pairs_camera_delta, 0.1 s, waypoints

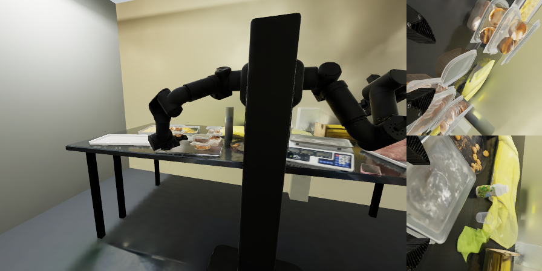R 820 -107 1008, -7 38 92, 100 2 7, 105. L -150 41 1332, 43 -1 90, 75 -55 -37, 71. Camera 391, 1 -98 -21

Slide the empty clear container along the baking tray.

L: position x=-5 y=-5 z=+5 rotation rx=-5.1 ry=+1.6 rz=-11.3 grip=-19
